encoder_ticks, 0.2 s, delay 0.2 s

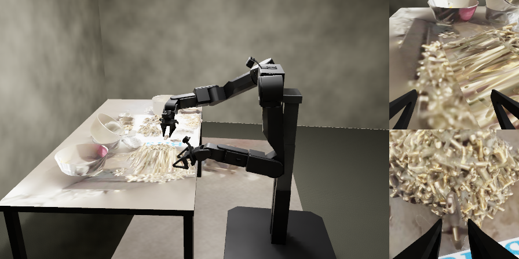R joints -59 19 59 -50 -49 57 48, 548 -60 101, 7 55 -83, 99 -13 -1, 34. L joints -5 -5 1 105 6 -1 -33, 437 220 76, 92 -3 -39, -3 -100 1, 99. Camera 145 1778 819, 12 -93 -34, -99 -13 0
1376,2262,2719,1474,1494,2702,2595,34,1990,1991,2056,3243,2113,2039,1673,99

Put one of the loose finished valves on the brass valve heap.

1328,2072,2719,1661,1540,2548,2563,0,1990,1991,2056,3243,2113,2039,1673,99
